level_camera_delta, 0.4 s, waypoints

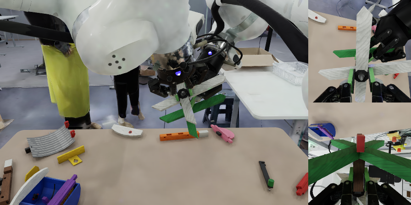R 86 279 571, -51 66 -56, 83 18 -53, 21. L 68 231 528, 23 76 60, 94 -34 6, 29. Camera 567, -1 44 90, 100 2 0

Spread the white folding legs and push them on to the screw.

R499500500500500500479 L501508506502503505471
